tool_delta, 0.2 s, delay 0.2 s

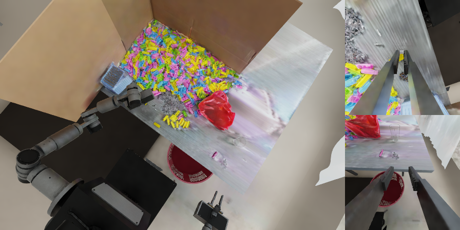R 254 1116 -267, 46 61 65, 82 -3 -57, 31. L -178 1181 242, 4 100 -8, -90 0 -44, 9. Camera 1232, 0 99 16, 100 0 0

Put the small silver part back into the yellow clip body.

R500500500500500500499 L473482507504500455491
